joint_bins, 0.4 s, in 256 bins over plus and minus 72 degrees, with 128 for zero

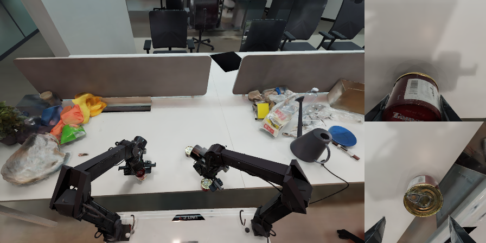R joints 49 91 64 -61 0 107, 184 -91 76, -1 2 -100, -85 -52 -1, 70. L joints -17 87 53 -53 0 -20, 240 225 43, 0 -2 -100, 5 -100 2, 52. Camera -98 33 835, 65 -3 -76, -3 -100 1

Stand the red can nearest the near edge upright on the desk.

128 128 128 128 128 128 205 128 128 128 128 128 128 34
